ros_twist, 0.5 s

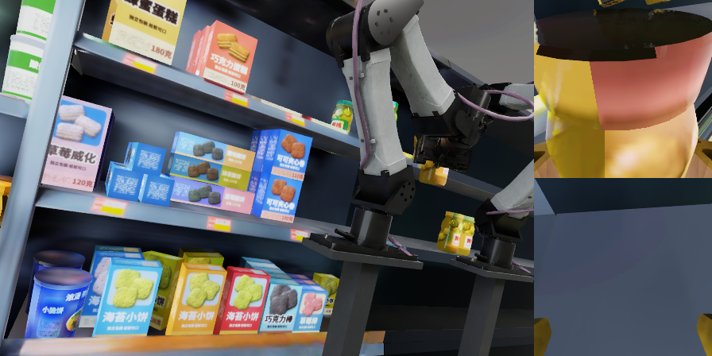R 277 -260 305, 82 0 -57, -2 -100 -2, 94. L 124 -97 238, 71 -68 -15, -69 -72 2, 62. Camera -401 646 91, 88 -47 1, -46 -86 23

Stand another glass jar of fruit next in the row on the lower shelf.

right_twist: {linear: {x: 0.000, y: 0.000, z: 0.000}, angular: {x: 0.00, y: 0.00, z: 0.00}}
right_gripper: {position: 0.094}
left_twist: {linear: {x: 0.005, y: -0.070, z: -0.117}, angular: {x: -0.03, y: -0.04, z: -0.34}}
left_gripper: {position: 0.045}
